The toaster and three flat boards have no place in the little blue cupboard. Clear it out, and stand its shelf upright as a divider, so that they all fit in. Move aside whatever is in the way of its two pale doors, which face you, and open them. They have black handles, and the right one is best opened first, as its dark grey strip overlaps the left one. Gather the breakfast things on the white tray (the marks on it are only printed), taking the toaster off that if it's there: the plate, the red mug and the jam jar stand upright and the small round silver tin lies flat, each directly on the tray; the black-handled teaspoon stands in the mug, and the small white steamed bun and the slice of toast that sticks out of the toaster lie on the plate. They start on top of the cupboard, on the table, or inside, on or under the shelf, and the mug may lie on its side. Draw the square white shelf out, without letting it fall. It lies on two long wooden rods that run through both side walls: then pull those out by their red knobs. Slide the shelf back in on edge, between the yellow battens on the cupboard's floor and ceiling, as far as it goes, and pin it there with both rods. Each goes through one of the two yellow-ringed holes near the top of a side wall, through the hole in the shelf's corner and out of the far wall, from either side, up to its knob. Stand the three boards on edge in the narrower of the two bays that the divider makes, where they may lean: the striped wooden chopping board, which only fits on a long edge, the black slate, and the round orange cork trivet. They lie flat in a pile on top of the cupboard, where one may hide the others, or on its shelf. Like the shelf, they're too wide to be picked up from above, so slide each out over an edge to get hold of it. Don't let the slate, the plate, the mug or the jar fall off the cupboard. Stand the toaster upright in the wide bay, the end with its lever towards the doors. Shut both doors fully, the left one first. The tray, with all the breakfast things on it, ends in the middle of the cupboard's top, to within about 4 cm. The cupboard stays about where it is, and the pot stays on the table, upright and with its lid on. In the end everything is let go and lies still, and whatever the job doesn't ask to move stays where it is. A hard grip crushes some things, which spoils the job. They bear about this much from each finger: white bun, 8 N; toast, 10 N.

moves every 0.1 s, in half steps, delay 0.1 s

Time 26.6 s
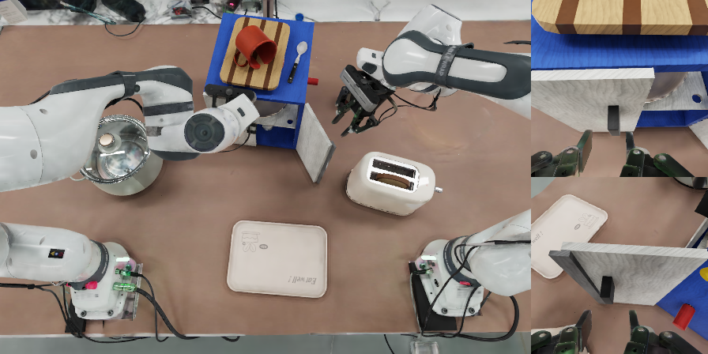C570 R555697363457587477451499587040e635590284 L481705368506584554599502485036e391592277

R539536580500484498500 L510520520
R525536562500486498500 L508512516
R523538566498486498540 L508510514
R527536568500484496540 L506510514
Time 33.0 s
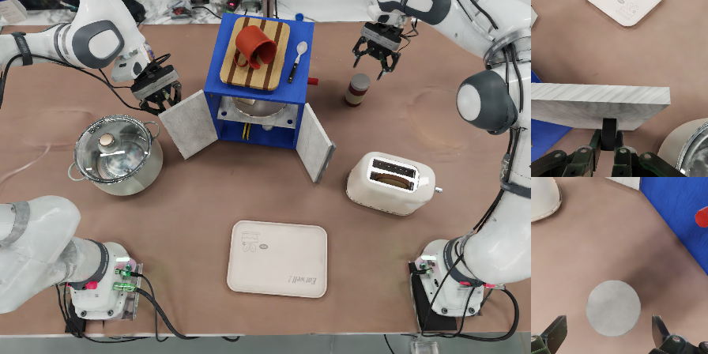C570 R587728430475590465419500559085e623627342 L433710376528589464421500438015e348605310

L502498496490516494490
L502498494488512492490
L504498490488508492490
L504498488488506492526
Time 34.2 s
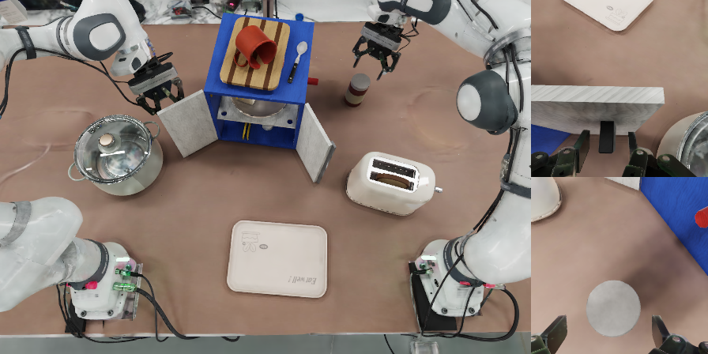C570 R587728430475590465419500559085e623627342 L433710375528586458417500444040e346609315

hold
L494500502
L494500502
L494500502
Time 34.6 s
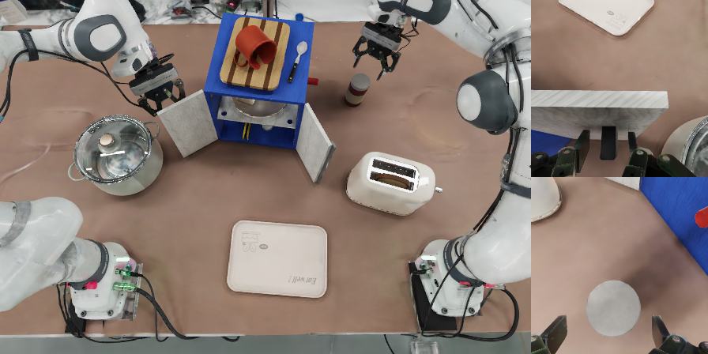C570 R587728430475590465419500559085e623627342 L433710375529586457417500444040e345610315

L494500502
L494500502
L494498502
L496498502
L496498502
L496498502
L496500502
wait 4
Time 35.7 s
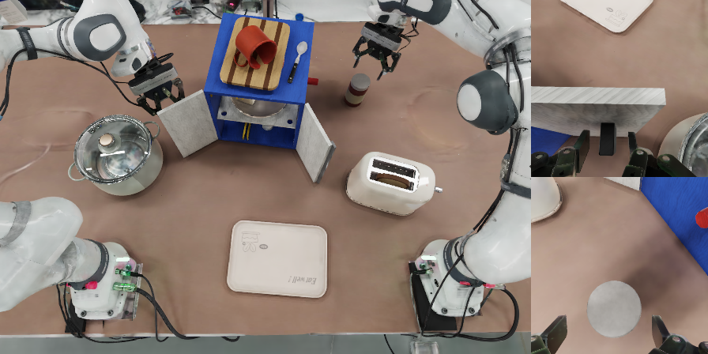C570 R587728430475590465419500559085e623627342 L433710376528587458417500444040e346609315

hold
L502502496
L502502496
hold
hold
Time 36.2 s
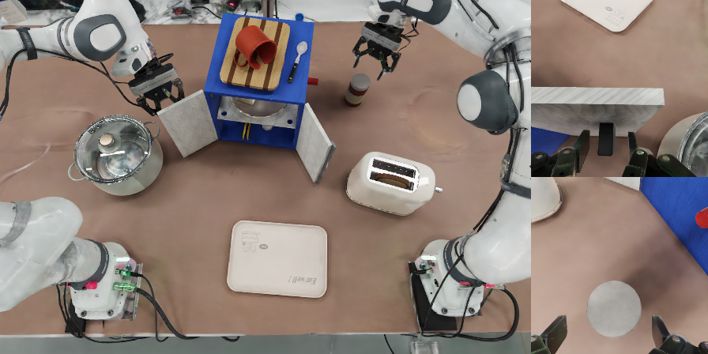C570 R587728430475590465419500559085e623627342 L433710375527587458417500444040e346609315

L504498500
L504498500
L504498500
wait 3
R498512496 L496470508
R498524490 L490444518
R496534486 L482418526
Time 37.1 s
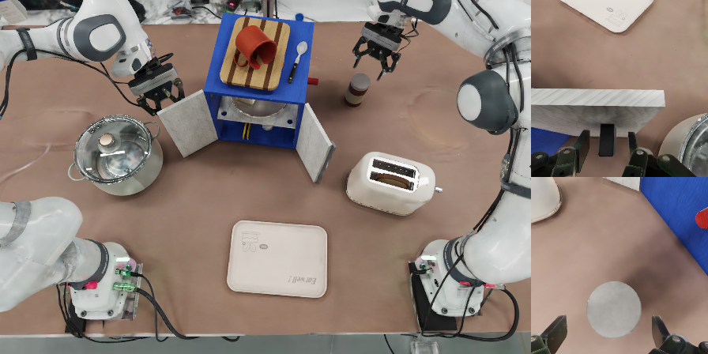C570 R587729429475590465420500559085e623627342 L433708376529586459417501444040e345608314

R496530488 L480424524
R494518492 L474420530498490506500
R492508496 L470418532498478508500
R492500500 L470430528498476510500
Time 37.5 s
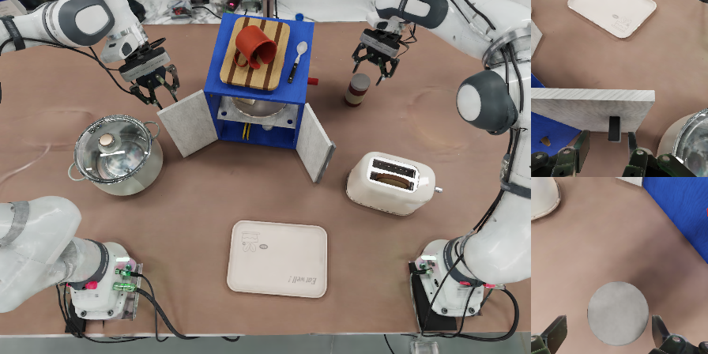C570 R588733428475590465420501560085e622627342 L431698380532586460420503440040e345607311

R492498500 L466436526496466514500
R494498500 L466442526496458516500
R494500500 L466444526494450518500
R496500500 L464444530496446518500e519470454
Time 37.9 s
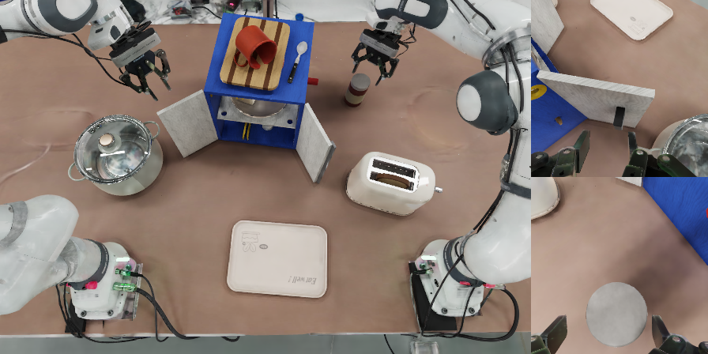C570 R587732428475590465420500559085e622627342 L428689384536587466432499426040e346604306

L464446528496444518500e521470450
L468448528498444518500
L470452520498442516500
L472460512498442516500
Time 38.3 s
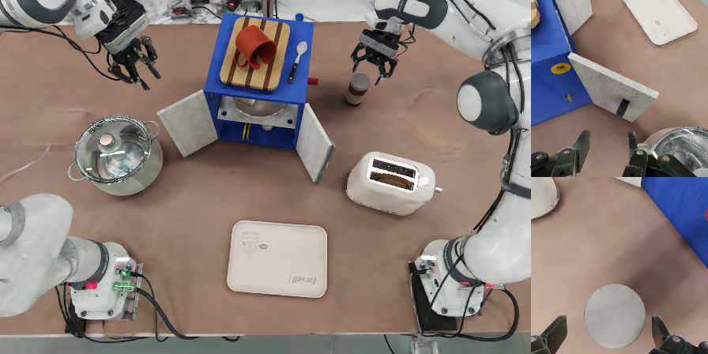C570 R587732428475590465419500559085e622627341 L423681388538589475455494411040e347600298

L474466500498442516500
L474470492498442516500
L476472482498442514500
L476474478498442514500
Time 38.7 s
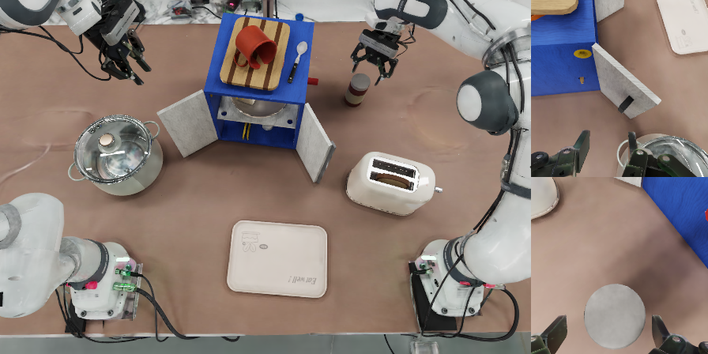C570 R587732428475590465419500559085e622627341 L420676386537591484483490402040e347597289

L476474468500442512500
L474470460502444512500
L477464448502444508500
L479460440504444506500
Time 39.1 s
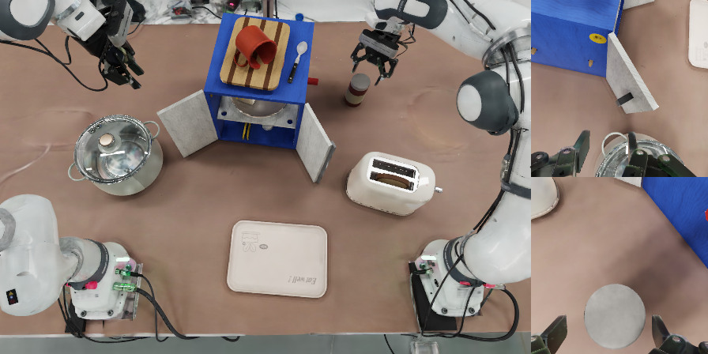C570 R587732428475590465419500559085e622627341 L417675382532595492512488402040e347596279

L479460434506444504500
L481462432506444504500
L483466428506444506500
L485470426508444506500
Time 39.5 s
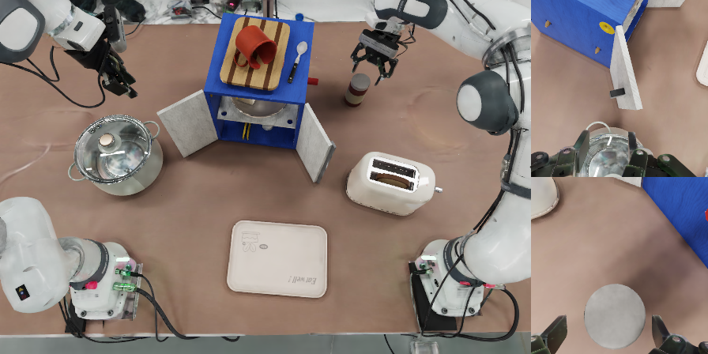C570 R587732428475590465419500559085e622627341 L416673372528596500540488409040e342598267

L487474424508444508500
L489478420508444508500e471538394
L491482418508444508500e477542392
L491484416508444510500
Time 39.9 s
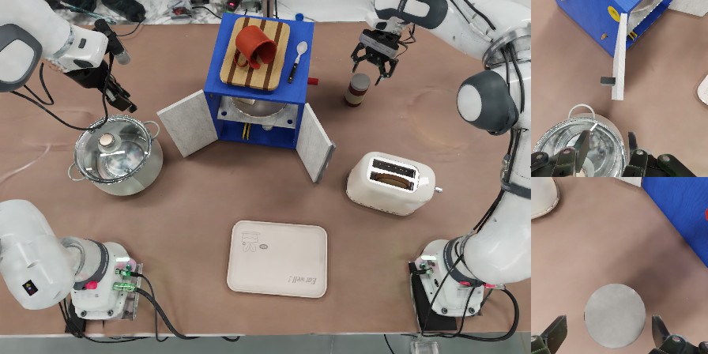C570 R587732428475590466419500559085e622627341 L417672360521598506564491423040e341601254

L491482420508446508500
L489480426508452506500
L487478436506458504500
L483476454506472502500
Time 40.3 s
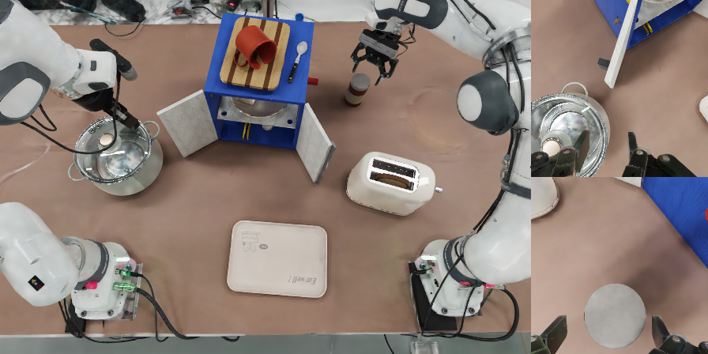C570 R587732428475590465419500559085e622627341 L418674350513599512581497441040e342604244

L484474462506476500500
L486474466504478500500
L488474466504478500500
L490472468504480500500
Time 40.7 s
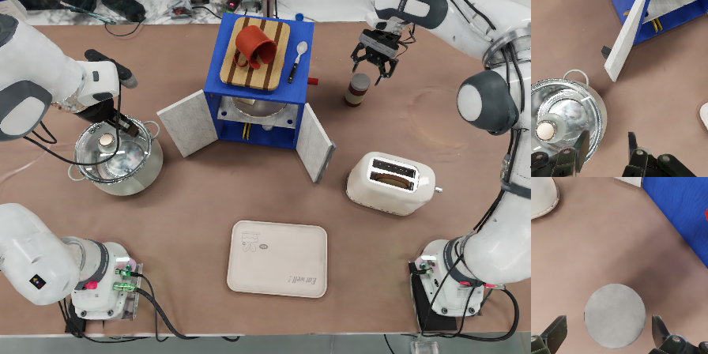C570 R587732428475590465419500559085e622627341 L418674345509599513586499450040e341606239

L490472470504482500500
L490470470504484498500
L490470470504484498500
L490470472504486498500
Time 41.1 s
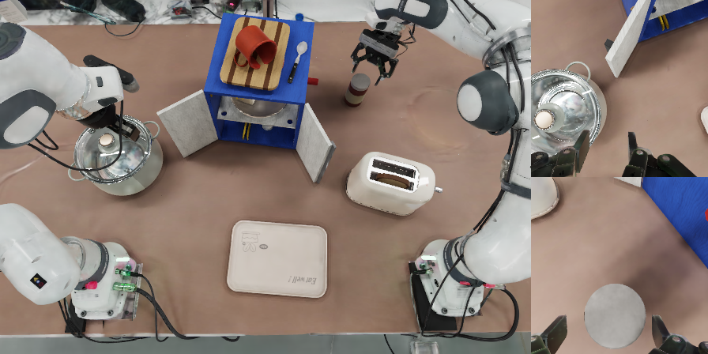C570 R587732428475590465419500559085e622627341 L418674343506599514589501455040e342607237

L490470476504488496500
L490470482504492496500
L490470486504494494500
L490470488504494496500
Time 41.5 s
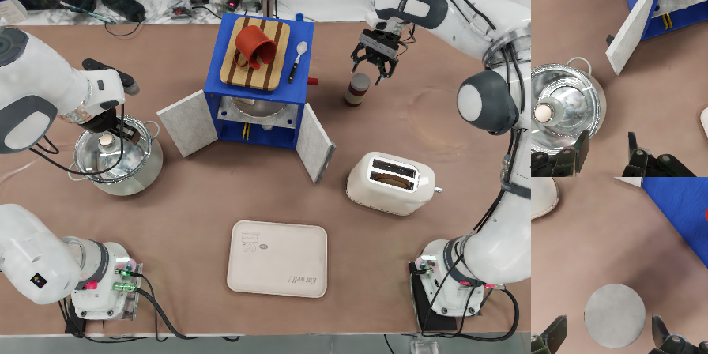C570 R587732428475590465419500559085e622627341 L418674341505599514591502458040e342607236

L490470488504494496500
L490470488504494496500
L490472490504496496500
L492476492
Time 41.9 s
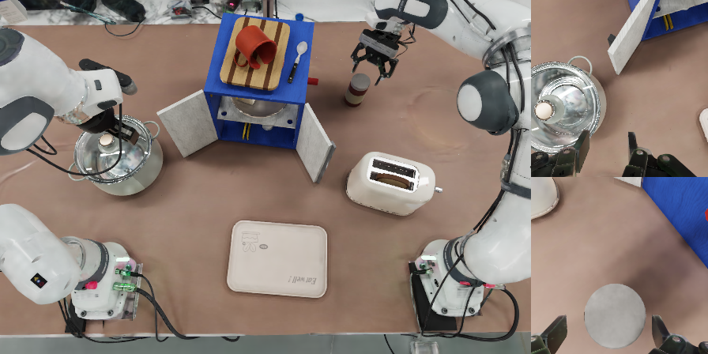C570 R587732428475590465419500559085e622627341 L417673340506599515592501460040e341609234

L496486496
L500494500
L502502504
L504506504
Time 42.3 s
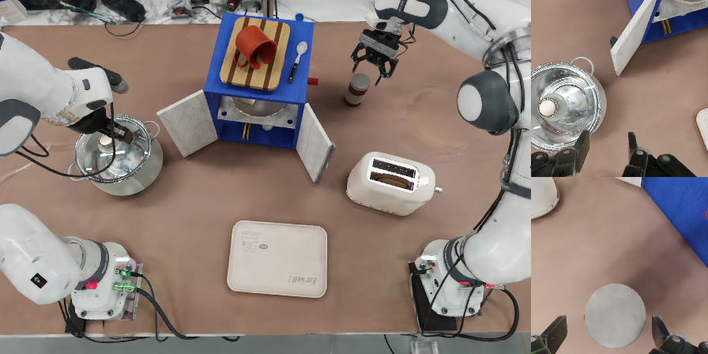C570 R587732428475590465419500559085e622627341 L417670339507598517592500460041e339611232

L504506504
L504506504
L504506504
L504506504
L504506504
L504504504
L504500504
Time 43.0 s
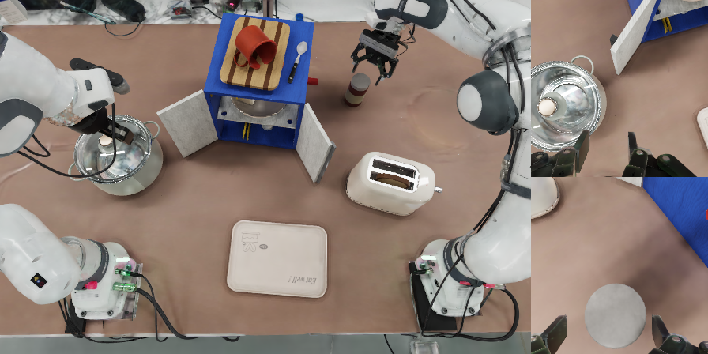C570 R587732428475590465419500559085e622627341 L417671339506599516592501460041e340611233

L504498504
L504494504
L502494506
L502494506
L500496506
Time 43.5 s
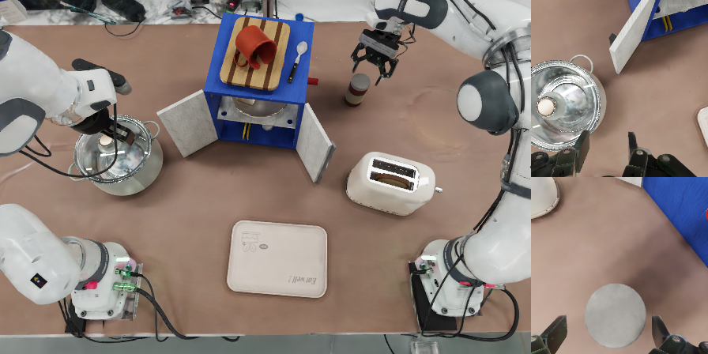C570 R587732428475590465419500559085e622627341 L417671339506599516592501460041e340610233

L500498504
hold
R498508496
R496518492
R494526490
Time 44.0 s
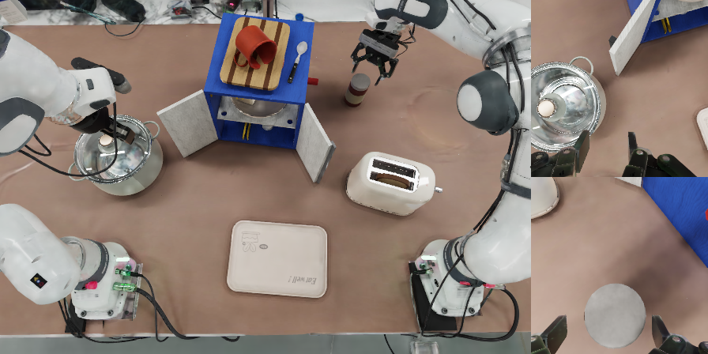C570 R586732428475590465419500559085e622627341 L417671339507598516592500460041e340610233

R492534488
R494538486
R494536486
R496532488
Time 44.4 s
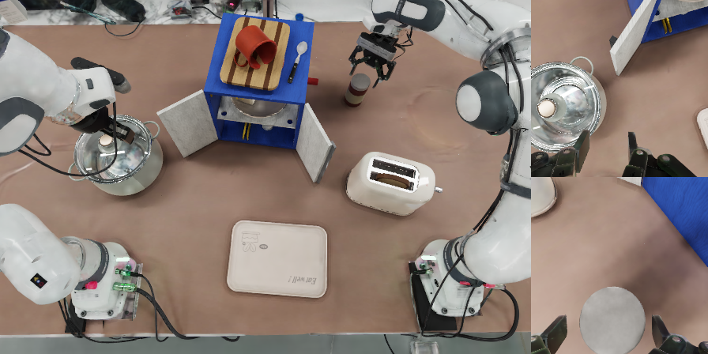C570 R585736427475590465419500559085e622627342 L417671340506598516592501460041e340610233

R496528488
R496528488
R496528488
R498524490
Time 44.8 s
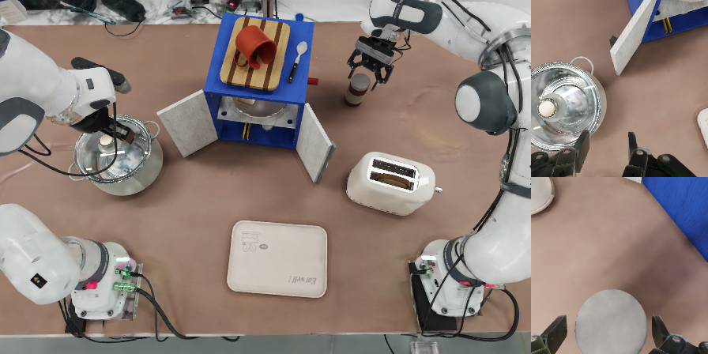C570 R585738426475590465419500559085e622627342 L417671340506598516592501460041e340610233

R498520492
R500516492
R500514494
R500510494
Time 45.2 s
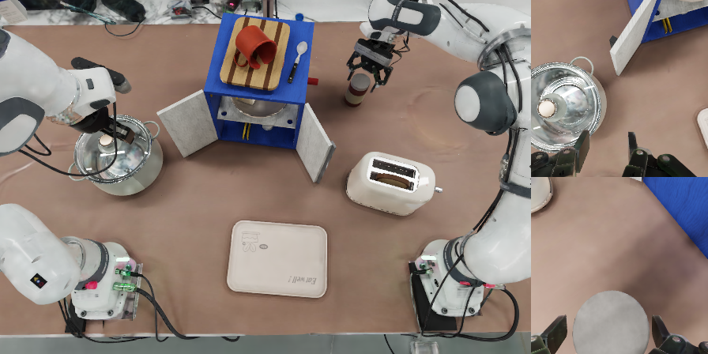C570 R585740425475590465419500559085e622628342 L417671340506598516592501460041e340610233

R498506496
hold
hold
hold
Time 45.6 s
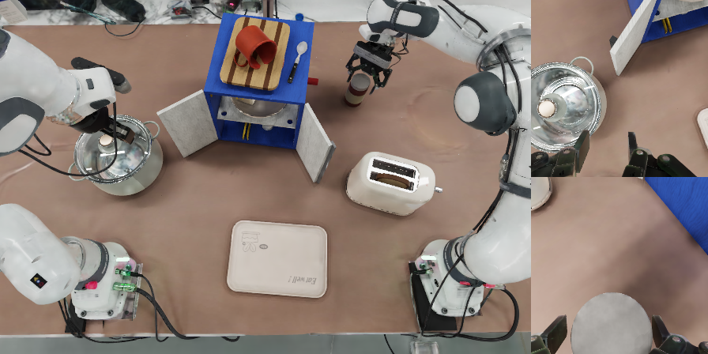C570 R584741425475590465419500559085e621628342 L417671340506598516592501460041e340610233

hold
R504498500
hold
hold
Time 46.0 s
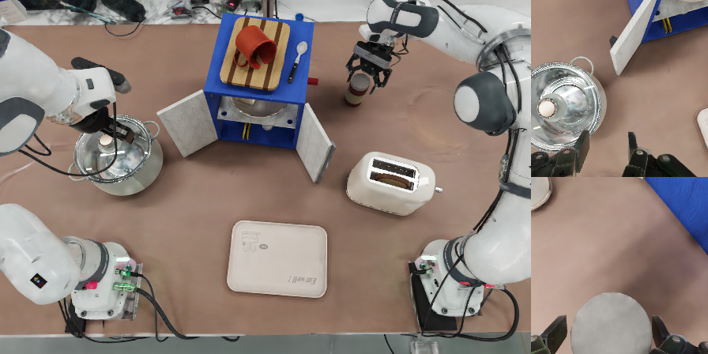C570 R585741425475591465419500559085e621628342 L417671340506598516592501460041e340610233

hold
R498496498
R496496498
R496496498
R498496498
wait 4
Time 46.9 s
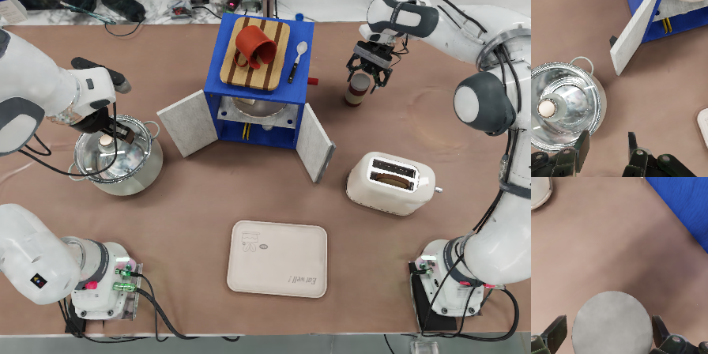C570 R585741425475591466419500559085e621627342 L417671340506598516592501460041e340610233

hold
hold
R500500500500500500460
R500500500500500500460
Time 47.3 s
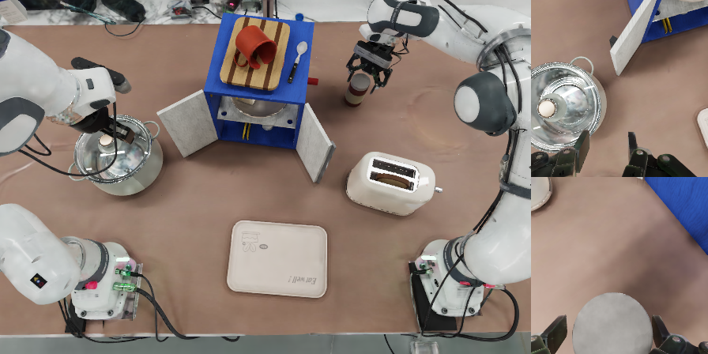C570 R585740425475590466419500559085e621627342 L417671340506598516592501460041e340610233

R500500500500500500460
R500502500500500500460
R500502500500500500460
R500502500500500500460
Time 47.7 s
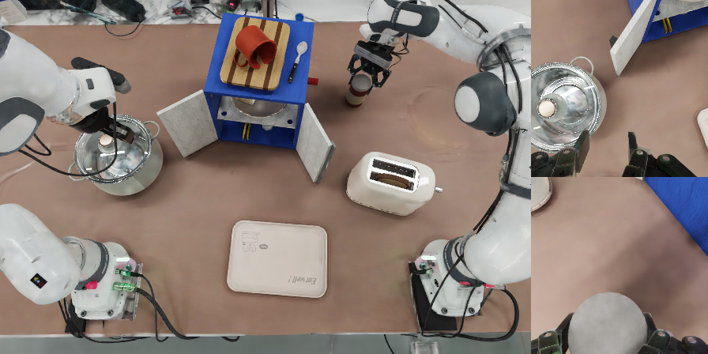C570 R584740425475590466419500559069e621627341 L417671340506598516592501460041e340610233

R500502500500500500460
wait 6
R500476500
R500452500
R500426500
R500404500
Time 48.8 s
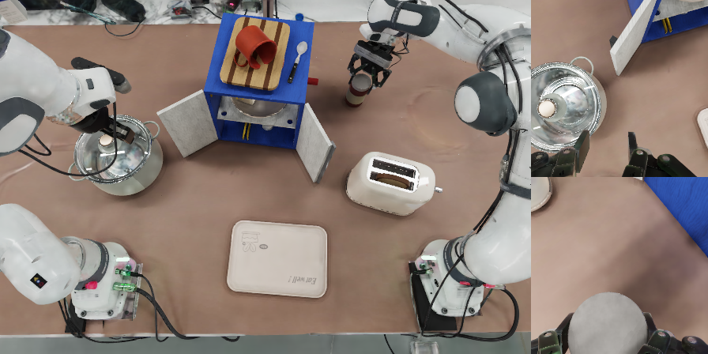C570 R584739425474590466419500559069e621626341 L417671340506598516592501460041e340610233

R502416500
R504438500
R508464500
R508482500
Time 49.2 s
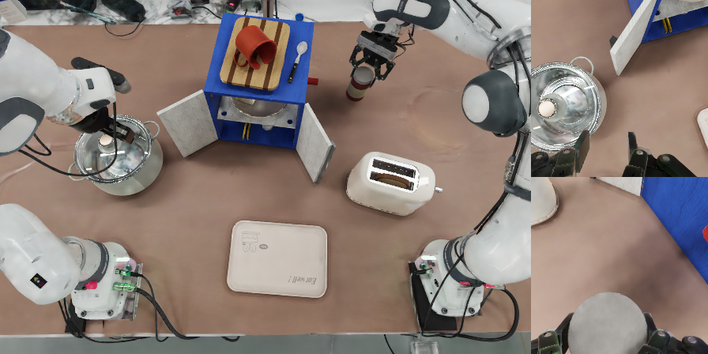C570 R583730425473590466419498558069e622623339 L417671340506598516592501460041e340610233

R508488500498502494490
R508486500
R508486502
R508486504
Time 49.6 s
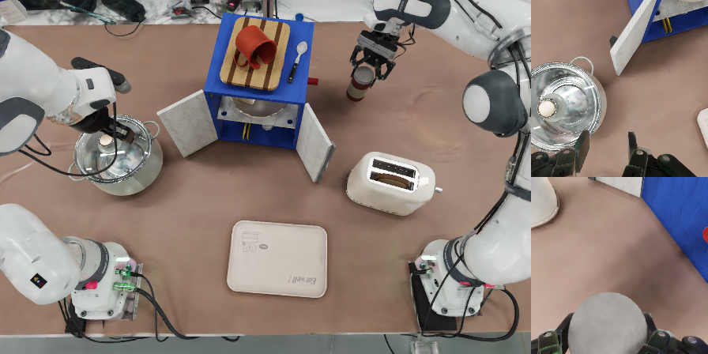C570 R584730424474590466419499559069e622622338 L417671340506598516592501460041e340610233

R504488504
R502492506
R498496506
R498500504
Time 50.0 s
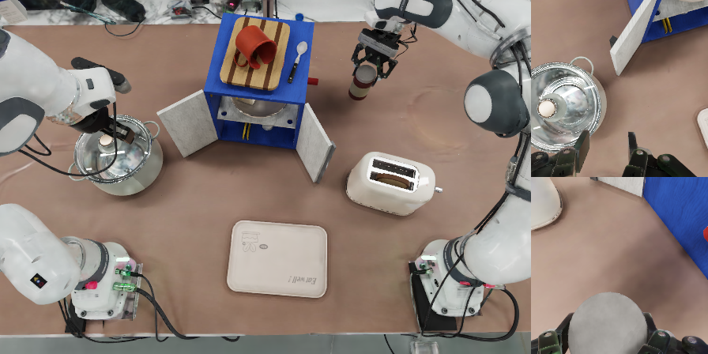C570 R585728425476591466419500559069e622622338 L417671340506598516592501460041e340610233

R498504502
R498504502
R496506502
R498506502
R498506502
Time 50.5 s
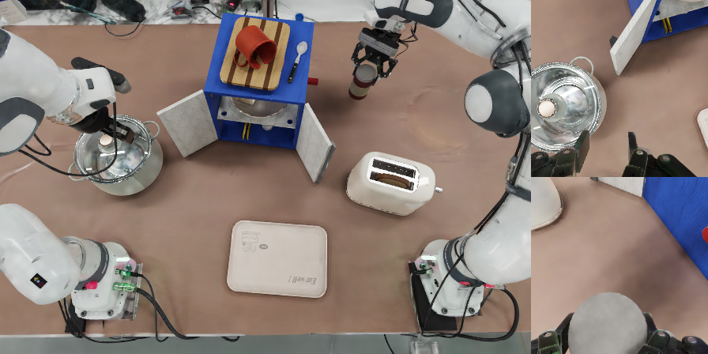C570 R585727425476591466419500559069e622622338 L417671340506598516592501460041e340610233

R498506502
R500504502
R500504504
R500502504
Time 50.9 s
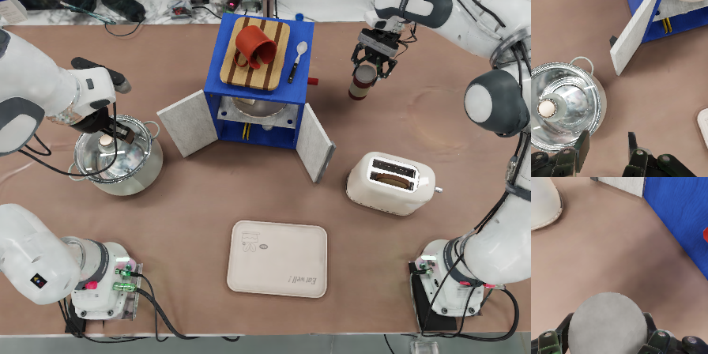C570 R585728424476591465419501559069e622622338 L417671340506598516592501460041e340610233

hold
hold
hold
hold
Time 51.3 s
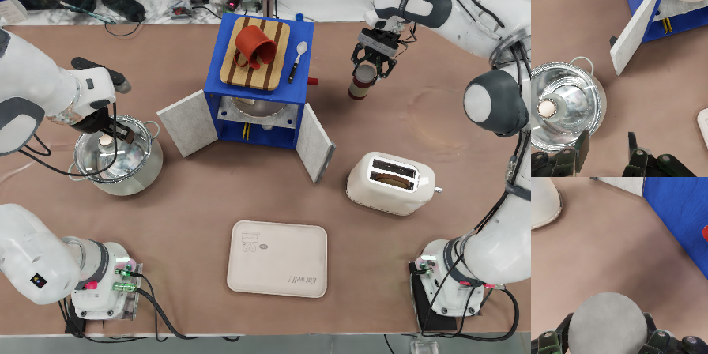C570 R585728425476591466419500559069e622622338 L417671340506598516592501460041e340610233

hold
R498460474504496498490
R499420446508490494490
R499380420510484490490
R499354394512482488490
R501386402508488490490
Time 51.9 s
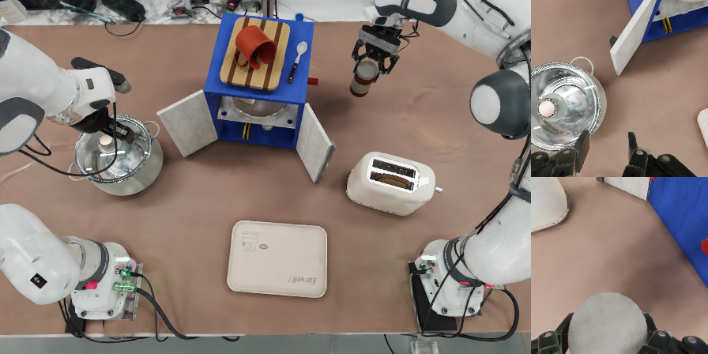C570 R584717421481593468415501553069e623616332 L417671340506598516592501460041e340610233

R499396390508488492490
R501408380508486492490
R501426376506486492490
R495436374506488492490
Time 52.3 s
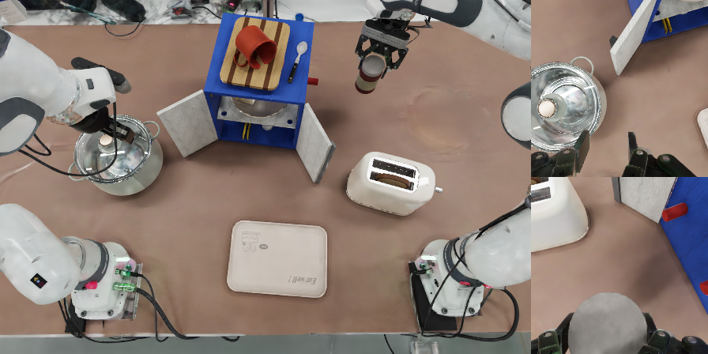C570 R582701409488595472412503547069e625604318 L417671340506598516592501460041e340610233

R493446376504490494490
R499464400504494496490
R497476402504494498490
R495486400504494498490
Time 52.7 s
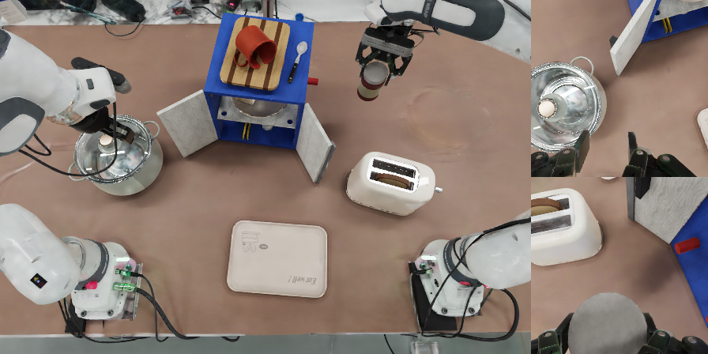C570 R580693396492596473410505543069e627597306 L417671340506598516592501460041e340610233

R489488392504494498490
R491492410
R489494406504496500490
R487496404506496502490
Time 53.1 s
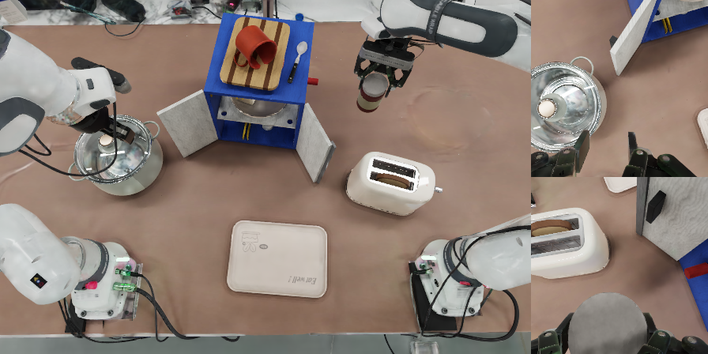C570 R577691384494596472409506541069e629593298 L417671340506598516592501460041e340610233

R485500396506496502490
R489500410506498502490
R487500406504498502490
R485498402504498504490
